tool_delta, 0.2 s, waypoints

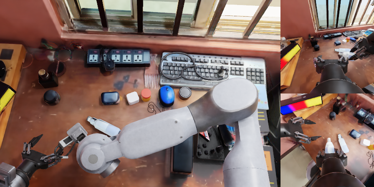R -181 902 163, -24 95 22, 69 1 72, 51. L -305 875 192, 28 58 76, 94 -2 -33, 90. Camera 989, 0 92 39, 100 0 0

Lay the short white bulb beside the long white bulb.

R492500524499500499488
